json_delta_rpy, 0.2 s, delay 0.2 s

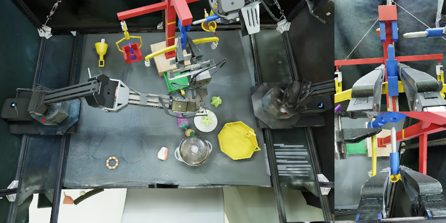R 160 -155 378, 31 53 -79, 84 24 49, 14. L 135 -61 310, 82 22 52, 26 -96 0, 18. Camera -257 -3 828, 29 0 -96, -2 -100 0

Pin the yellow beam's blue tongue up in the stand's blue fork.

{"right": {"grip": 0.00}, "left": {"position": {"x": -0.3, "y": 0.2, "z": 4.9}, "grip": 0.00}}
